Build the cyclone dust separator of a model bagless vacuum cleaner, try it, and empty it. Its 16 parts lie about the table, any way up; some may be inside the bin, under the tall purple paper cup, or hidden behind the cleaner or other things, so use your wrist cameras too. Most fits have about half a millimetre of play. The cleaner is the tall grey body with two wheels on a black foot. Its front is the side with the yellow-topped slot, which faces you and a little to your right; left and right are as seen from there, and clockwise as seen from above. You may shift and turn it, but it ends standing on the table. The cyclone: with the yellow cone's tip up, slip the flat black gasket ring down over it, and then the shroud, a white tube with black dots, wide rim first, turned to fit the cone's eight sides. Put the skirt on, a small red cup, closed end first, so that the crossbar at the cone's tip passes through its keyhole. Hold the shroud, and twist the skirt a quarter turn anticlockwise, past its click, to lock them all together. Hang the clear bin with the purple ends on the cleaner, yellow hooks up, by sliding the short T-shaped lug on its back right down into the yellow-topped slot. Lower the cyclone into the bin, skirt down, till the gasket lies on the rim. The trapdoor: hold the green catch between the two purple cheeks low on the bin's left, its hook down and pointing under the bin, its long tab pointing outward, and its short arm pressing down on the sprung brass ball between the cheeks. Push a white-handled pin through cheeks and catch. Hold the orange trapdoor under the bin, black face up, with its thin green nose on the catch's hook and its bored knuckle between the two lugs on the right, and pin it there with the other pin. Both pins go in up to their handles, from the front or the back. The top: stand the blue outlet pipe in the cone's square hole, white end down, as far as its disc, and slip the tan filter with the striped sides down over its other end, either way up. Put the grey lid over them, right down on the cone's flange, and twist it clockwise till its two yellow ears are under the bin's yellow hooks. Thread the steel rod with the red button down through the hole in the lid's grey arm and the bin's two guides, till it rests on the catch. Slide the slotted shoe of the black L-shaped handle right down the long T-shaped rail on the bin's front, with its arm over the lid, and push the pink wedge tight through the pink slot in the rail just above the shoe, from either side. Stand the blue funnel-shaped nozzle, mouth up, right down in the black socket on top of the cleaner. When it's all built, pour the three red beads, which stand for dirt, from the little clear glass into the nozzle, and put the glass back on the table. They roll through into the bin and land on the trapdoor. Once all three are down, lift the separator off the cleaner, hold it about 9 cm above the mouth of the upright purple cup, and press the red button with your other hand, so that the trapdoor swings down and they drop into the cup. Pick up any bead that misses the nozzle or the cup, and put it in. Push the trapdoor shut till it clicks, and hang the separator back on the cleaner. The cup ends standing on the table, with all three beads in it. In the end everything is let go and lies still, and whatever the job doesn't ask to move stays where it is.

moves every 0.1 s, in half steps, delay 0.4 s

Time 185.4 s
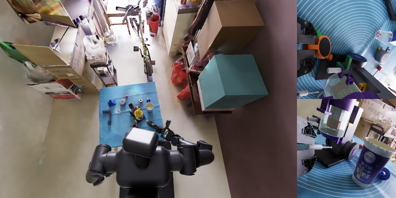C569 R497817309420528553542589518010e599739241 L468815291482573566572464559010e412746204

R499508506 L537520488514526526491
L534516495514526526491
L532514497514526524491
R496498499 L527512502514528524491
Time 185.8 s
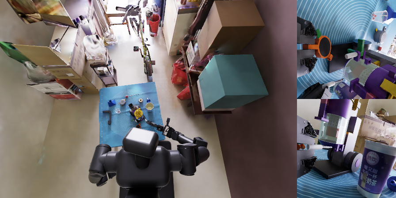C569 R495816311411509544519596519010e593743247 L476819288484562577588474540010e418748204

R496498499 L525510502514528526491
R496498499 L517508508516526526491
R496498499 L513508508514526526491
R496498499 L508504515514526526491
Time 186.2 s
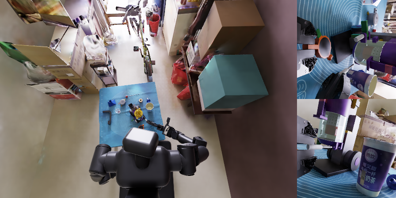C569 R495817312410509543519596519010e592743248 L483822287488551585597488520010e421750206

L503502518516528526491
L488502540510518515491
L479500560503508506491
L476496568
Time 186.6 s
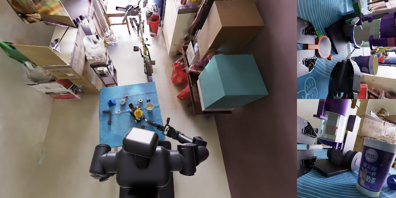C569 R495817312410509543519596519010e592743248 L486824288497541591600506501010e420751210

L475496566e492502513
L477496560e496500511
L475496550
L482498541
